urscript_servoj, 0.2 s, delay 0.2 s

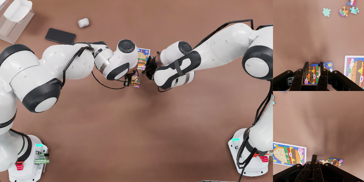R joints 19 32 32 -132 26 184 108, 382 -46 32, 10 42 -90, -99 2 -11, 0. L joints -60 32 3 -116 -5 149 -130, 346 36 19, 0 0 -100, 98 -20 0, 28. Camera -187 17 1302, 34 -1 -94, -3 -100 0
servoj([0.3392, 0.5550, 0.5507, -2.3120, 0.4470, 3.2151, 1.8931]) # right
rq_move(255) # right
servoj([-1.0424, 0.5641, 0.0547, -2.0189, -0.0815, 2.5922, -2.2764]) # left
rq_move(173) # left

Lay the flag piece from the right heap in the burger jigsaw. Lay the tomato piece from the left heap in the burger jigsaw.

servoj([0.3392, 0.5535, 0.5507, -2.3129, 0.4474, 3.2080, 1.8930]) # right
rq_move(254) # right
servoj([-1.0396, 0.5680, 0.0523, -2.0233, -0.0843, 2.6027, -2.2724]) # left
rq_move(174) # left
